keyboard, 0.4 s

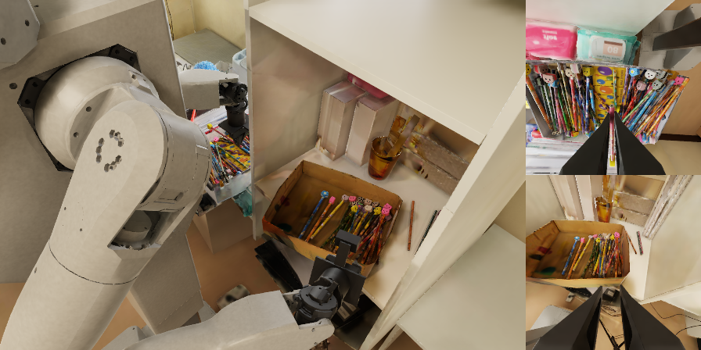R 184 711 397, 47 50 73, 86 -9 -50, 26. L -85 830 918, 1 100 -2, -71 0 -70, 6. Camera 1053, 0 73 68, 100 0 0

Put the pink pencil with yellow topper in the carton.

L> a3 r7 s8 k1 e1 l2 x6
